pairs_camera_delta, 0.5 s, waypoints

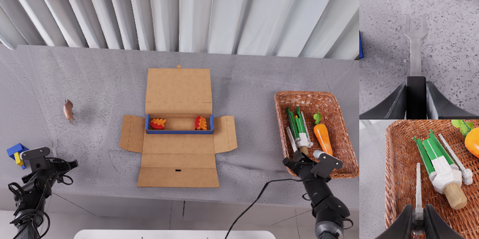R 392 116 819, 4 -53 85, 91 38 19, 11. L -413 149 840, -21 -15 97, 94 -29 16, 18. Camera 854, 0 -49 -87

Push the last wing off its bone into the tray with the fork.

R: position x=+0 y=+0 z=+0 grip=-11 | L: position x=+1 y=+15 z=+27 rotation rx=-2.1 ry=+0.6 rz=+0.4 grip=-18
